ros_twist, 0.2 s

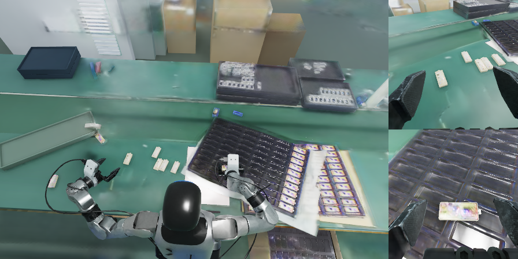R 322 -181 70, 78 2 -63, 3 -100 0, 82. L 234 352 166, 84 -47 -28, -48 -88 4, 82. Camera -166 -39 1061, 57 4 -82, 8 -100 1

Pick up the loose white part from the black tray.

right_twist: {linear: {x: 0.012, y: 0.008, z: -0.064}, angular: {x: -0.03, y: 0.03, z: -0.08}}
right_gripper: {position: 0.082}
left_twist: {linear: {x: 0.000, y: 0.000, z: 0.000}, angular: {x: 0.00, y: 0.00, z: 0.00}}
left_gripper: {position: 0.082}
